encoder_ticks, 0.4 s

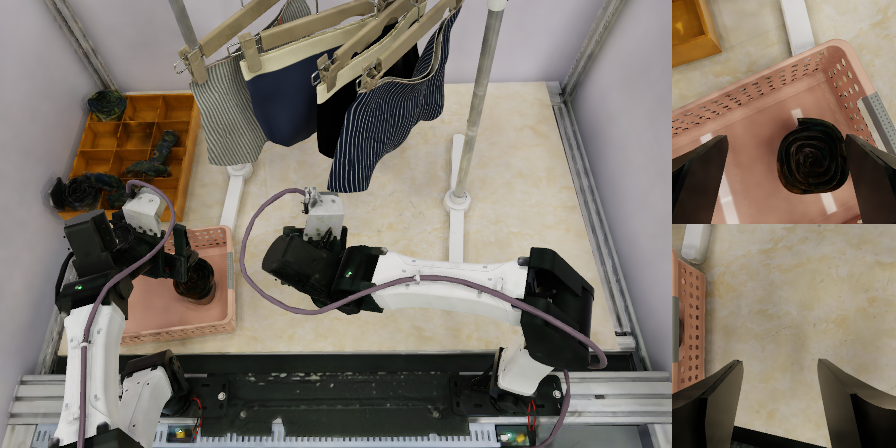R joints 72 93 71 -29 41 55, 212 52 159, 75 24 -62, 13 -96 -23, 56. L joints 17 45 33 -30 28 21, 248 308 141, 76 -26 -59, -30 -95 3, 86. Camera -159 -28 955, 48 3 -87, 0 -100 -4
2867,3109,2854,1713,2513,2675,56,2242,2558,2429,1702,2366,2287,86

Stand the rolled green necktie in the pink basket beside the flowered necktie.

2867,3109,2854,1713,2513,2675,56,2249,2682,2467,1901,2287,2210,86
